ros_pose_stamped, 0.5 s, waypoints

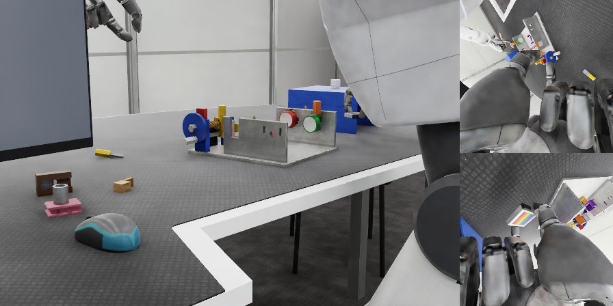R 310 -299 72, 15 30 -94, -87 49 1, 42, tips -55 -71 198, -53 -124 198, -28 -79 94, -8 -80 88, 11 -86 81. L 413 305 264, -43 -50 -75, 87 0 -50, 17, tips -47 85 188, -46 112 189, -26 85 90, -5 87 85, 13 92 75. Camera -397 926 251, 67 -72 -20, -73 -68 0
right_pose: {position: {x: 0.3104, y: -0.2990, z: 0.0722}, orientation: {x: -0.497, y: 0.851, z: 0.092, w: 0.144}}
right_gripper: {position: 0.0420}
right_thumb: {thumb_x: -0.0550, thumb_y: -0.0711, thumb_z: 0.1976}
right_index: {index_x: -0.0526, index_y: -0.1243, index_z: 0.1980}
right_middle: {middle_x: -0.0281, middle_y: -0.0788, middle_z: 0.0942}
right_ring: {ring_x: -0.0075, ring_y: -0.0803, ring_z: 0.0883}
right_little: {little_x: 0.0113, little_y: -0.0863, little_z: 0.0809}
left_pose: {position: {x: 0.4131, y: 0.3047, z: 0.2635}, orientation: {x: 0.613, y: 0.708, z: -0.352, w: 0.001}}
left_gripper: {position: 0.0172}
left_thumb: {thumb_x: -0.0468, thumb_y: 0.0853, thumb_z: 0.1882}
left_index: {index_x: -0.0457, index_y: 0.1115, index_z: 0.1891}
left_middle: {middle_x: -0.0265, middle_y: 0.0846, middle_z: 0.0903}
left_ring: {ring_x: -0.0050, ring_y: 0.0871, ring_z: 0.0847}
left_little: {little_x: 0.0127, little_y: 0.0923, little_z: 0.0751}

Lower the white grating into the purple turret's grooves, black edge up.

right_pose: {position: {x: 0.3117, y: -0.3000, z: 0.1535}, orientation: {x: -0.496, y: 0.851, z: 0.090, w: 0.146}}
right_gripper: {position: 0.0308}
right_thumb: {thumb_x: -0.0552, thumb_y: -0.0706, thumb_z: 0.1976}
right_index: {index_x: -0.0526, index_y: -0.1242, index_z: 0.1980}
right_middle: {middle_x: -0.0281, middle_y: -0.0787, middle_z: 0.0944}
left_pose: {position: {x: 0.4133, y: 0.3045, z: 0.2634}, orientation: {x: 0.612, y: 0.708, z: -0.351, w: 0.000}}
left_gripper: {position: 0.0190}
left_thumb: {thumb_x: -0.0469, thumb_y: 0.0854, thumb_z: 0.1882}
left_index: {index_x: -0.0455, index_y: 0.1109, index_z: 0.1889}
